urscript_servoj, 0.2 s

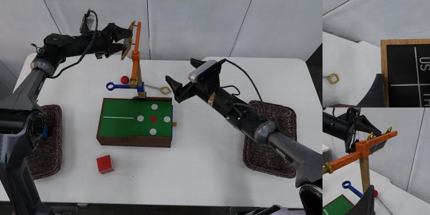R joints 22 87 -50 -36 -28 27, 407 -84 335, 76 62 -17, 63 -78 0, 94. L joints -4 122 -105 -73 51 18, 549 103 320, 52 -77 -37, -7 -47 88, 71. Camera -20 -15 884, 48 -1 -88, -1 -100 1
servoj([0.3759, 1.5105, -0.8674, -0.6276, -0.4897, 0.4665]) # right
rq_move(13) # right
servoj([-0.0704, 2.1224, -1.8326, -1.2768, 0.8853, 0.3157]) # left
rq_move(74) # left

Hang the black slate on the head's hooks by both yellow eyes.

rq_move(11) # right
servoj([-0.0829, 2.1283, -1.8185, -1.2795, 0.8697, 0.3176]) # left
rq_move(178) # left
